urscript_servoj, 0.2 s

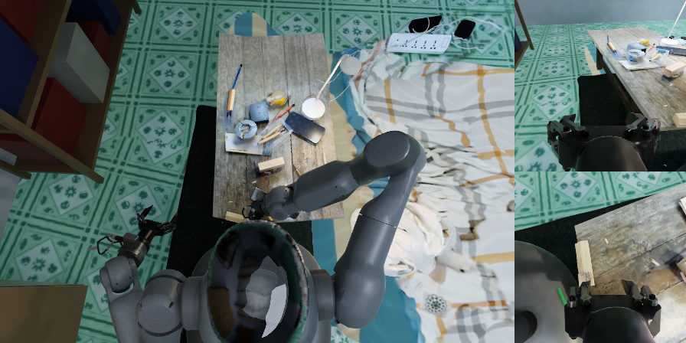R joints 50 69 -107 126 116 -22 27, 298 14 54, 13 30 -94, 92 -39 0, 58. L joints 110 -82 -75 -135 -12 34 47, 290 337 113, 77 -22 -60, -26 -97 2, 97. Camera 39 0 1255, 33 0 -95, -1 -100 0
servoj([0.8786, 1.2027, -1.8641, 2.1917, 2.0277, -0.3916, 0.4677]) # right
rq_move(102) # right
servoj([1.9194, -1.4230, -1.3034, -2.3530, -0.2126, 0.5895, 0.8220]) # left
rq_move(0) # left

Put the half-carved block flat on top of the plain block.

servoj([0.8624, 1.2470, -1.8409, 2.1804, 2.0182, -0.3937, 0.4617]) # right
